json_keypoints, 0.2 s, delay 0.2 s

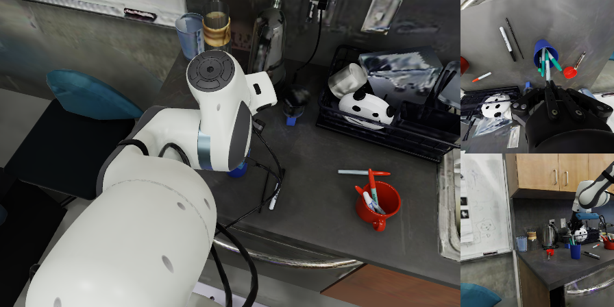R 456 115 181, 39 -1 -92, 19 98 7, 9. Camera 14 -17 836, 47 17 -86, 31 -95 -2
{"arm": {"points": [408.7, 116.0, 291.1, 453.0, 100.6, 179.7, 458.5, 128.9, 181.7]}}

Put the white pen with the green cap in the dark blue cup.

{"arm": {"points": [399.1, 117.9, 272.6, 442.4, 92.4, 160.6, 452.6, 142.7, 165.0]}}
